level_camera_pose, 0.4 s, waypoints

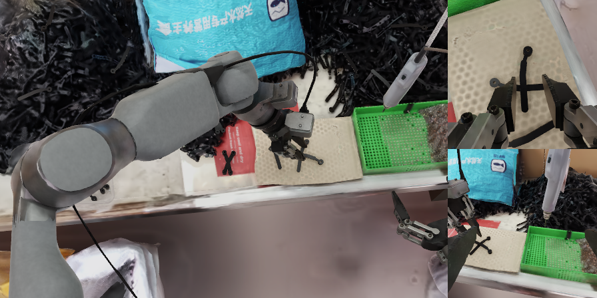R 339 911 319, -26 26 93, 96 -1 27, 100. L 165 1084 451, 50 86 -9, -17 0 -99, 25. Camera 1143, 0 92 39, 100 0 0
R585728330474526593596499527100 L541771363550586491483500401025

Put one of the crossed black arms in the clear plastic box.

L544771363550585483467500405025
